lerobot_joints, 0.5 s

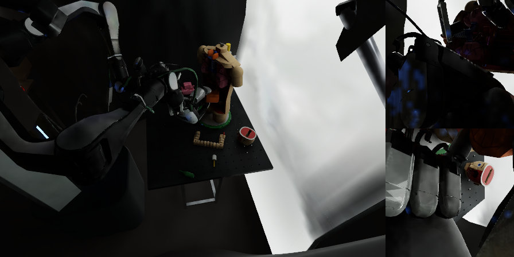R joints -8 -78 64 -20 -63 138, 525 -23 147, 100 -3 -4, 4 6 100, 40, tips 51 111 75, 54 47 80, 28 80 14, 41 79 -2, 54 79 -14. L joints 59 -74 51 159 89 132, 342 71 262, 13 -3 99, 94 -33 -13, 51, tips 38 -113 76, 38 -36 79, 23 -73 15, 37 -72 0, 52 -72 -12. Camera 352 -564 630, 14 64 -76, 97 -23 -2
{"right_j1.pos": -8.3, "right_j2.pos": -77.8, "right_j3.pos": 63.5, "right_j4.pos": -20.3, "right_j5.pos": -63.2, "right_j6.pos": 138.1, "right_grip.pos": 41, "right_thumb_x.pos": 50.9, "right_thumb_y.pos": 111.2, "right_thumb_z.pos": 75.1, "right_index_x.pos": 53.8, "right_index_y.pos": 47.2, "right_index_z.pos": 80.0, "right_middle_x.pos": 27.6, "right_middle_y.pos": 80.0, "right_middle_z.pos": 14.3, "right_ring_x.pos": 40.7, "right_ring_y.pos": 78.9, "right_ring_z.pos": -1.8, "right_little_x.pos": 54.1, "right_little_y.pos": 78.8, "right_little_z.pos": -14.1, "left_j1.pos": 59.2, "left_j2.pos": -74.2, "left_j3.pos": 51.2, "left_j4.pos": 158.7, "left_j5.pos": 89.3, "left_j6.pos": 131.5, "left_grip.pos": 52, "left_thumb_x.pos": 37.5, "left_thumb_y.pos": -113.4, "left_thumb_z.pos": 76.0, "left_index_x.pos": 38.1, "left_index_y.pos": -35.8, "left_index_z.pos": 78.7, "left_middle_x.pos": 23.3, "left_middle_y.pos": -72.7, "left_middle_z.pos": 15.0, "left_ring_x.pos": 37.4, "left_ring_y.pos": -72.3, "left_ring_z.pos": 0.4, "left_little_x.pos": 52.5, "left_little_y.pos": -72.2, "left_little_z.pos": -12.1}

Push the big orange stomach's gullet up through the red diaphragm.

{"right_j1.pos": -7.4, "right_j2.pos": -77.1, "right_j3.pos": 66.1, "right_j4.pos": -17.1, "right_j5.pos": -61.8, "right_j6.pos": 129.8, "right_grip.pos": 24, "right_thumb_x.pos": 50.9, "right_thumb_y.pos": 111.3, "right_thumb_z.pos": 75.0, "right_index_x.pos": 53.8, "right_index_y.pos": 47.2, "right_index_z.pos": 80.0, "right_middle_x.pos": 27.7, "right_middle_y.pos": 80.0, "right_middle_z.pos": 14.3, "right_ring_x.pos": 40.7, "right_ring_y.pos": 78.9, "right_ring_z.pos": -1.8, "right_little_x.pos": 54.1, "right_little_y.pos": 78.8, "right_little_z.pos": -14.1, "left_j1.pos": 59.2, "left_j2.pos": -74.2, "left_j3.pos": 51.2, "left_j4.pos": 158.7, "left_j5.pos": 89.3, "left_j6.pos": 131.5, "left_grip.pos": 57, "left_thumb_x.pos": 37.5, "left_thumb_y.pos": -113.2, "left_thumb_z.pos": 76.0, "left_index_x.pos": 38.2, "left_index_y.pos": -36.6, "left_index_z.pos": 78.5, "left_middle_x.pos": 23.3, "left_middle_y.pos": -72.7, "left_middle_z.pos": 15.0, "left_ring_x.pos": 37.4, "left_ring_y.pos": -72.3, "left_ring_z.pos": 0.4, "left_little_x.pos": 52.5, "left_little_y.pos": -72.2, "left_little_z.pos": -12.1}
